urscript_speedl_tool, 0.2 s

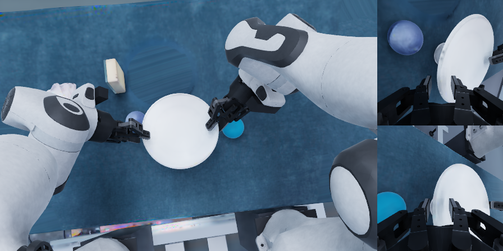R 74 881 207, -51 69 -51, -76 -64 -12, 32. L -129 875 173, 66 75 -4, 75 -65 13, 32. Camera 994, 0 97 22, 100 0 0

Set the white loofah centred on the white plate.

speedl(in_tool([0.002, 0.001, 0.001, 0.00, 0.00, 0.00]), a=5) # right
rq_move(161) # right
speedl(in_tool([0.001, 0.001, 0.001, 0.00, 0.00, 0.00]), a=5) # left
rq_move(158) # left
